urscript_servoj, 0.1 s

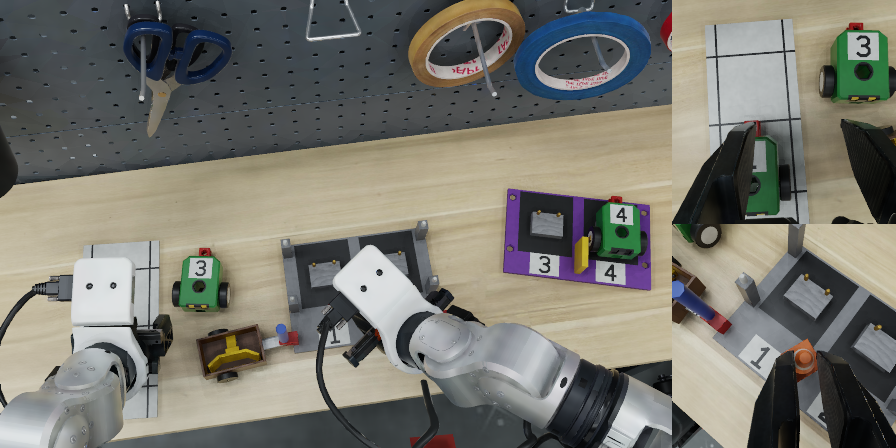R joints -46 -22 48 5 47 45 -19, 282 12 63, 49 41 -77, 65 -76 1, 12. L joints -24 52 -18 0 -63 44 19, 287 236 70, 56 -2 -83, -7 -100 -2, 50. Camera 107 55 787, 35 -3 -94, -10 -100 0
servoj([-0.8014, -0.3834, 0.8439, 0.0924, 0.8179, 0.7895, -0.3339]) # right
rq_move(217) # right
servoj([-0.4168, 0.9135, -0.3091, -0.0022, -1.1027, 0.7700, 0.3324]) # left
rq_move(100) # left

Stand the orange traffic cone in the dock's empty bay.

servoj([-0.8374, -0.4161, 0.7870, 0.1459, 0.8406, 0.7823, -0.2918]) # right
rq_move(255) # right
servoj([-0.3266, 0.9712, -0.2527, -0.0362, -1.1251, 0.7313, 0.2956]) # left
rq_move(101) # left
